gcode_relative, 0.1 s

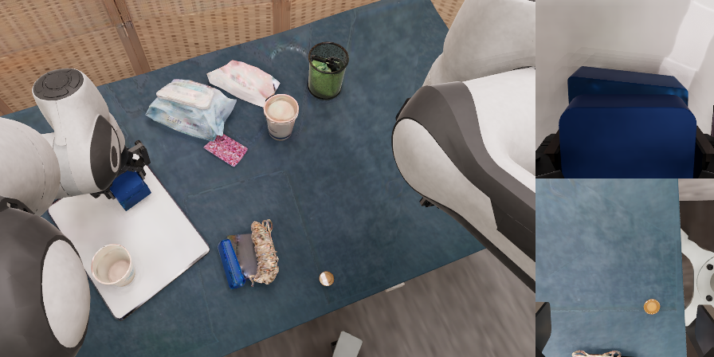R 328 -250 305, -2 0 -100, -100 2 2, 85. L 564 215 53, 0 1 -100, 40 -92 -1, 62. Camera 112 33 871, 42 -12 -90, -27 -96 0

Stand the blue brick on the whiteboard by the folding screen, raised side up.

T2 G91 G1 X0.0 Y0.0 Z0.0 A0.0 B0.0 C0.0 S35.0
